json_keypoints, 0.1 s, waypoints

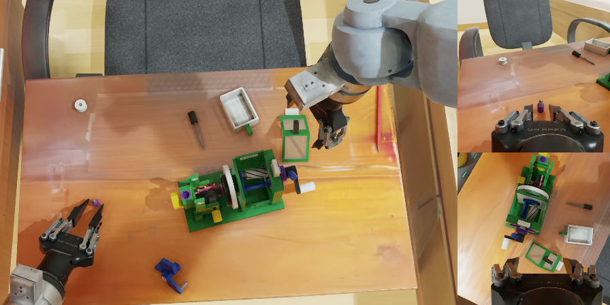R 445 -135 156, 2 17 -99, 88 46 9, 72. L 368 217 17, 80 -31 -51, -36 -93 0, 26. Camera 102 -2 1099, 31 -2 -95, -5 -100 0
{"right": {"points": [443.2, -155.1, 273.9, 404.7, -156.3, 151.2, 486.1, -114.2, 159.8]}, "left": {"points": [271.6, 253.7, 77.9, 359.8, 195.2, 16.9, 376.4, 238.4, 17.0]}}

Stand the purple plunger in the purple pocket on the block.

{"right": {"points": [441.4, -155.1, 273.4, 403.9, -155.6, 150.5, 485.6, -114.5, 159.8]}, "left": {"points": [271.4, 253.9, 77.5, 364.5, 207.5, 16.9, 371.7, 226.1, 17.0]}}
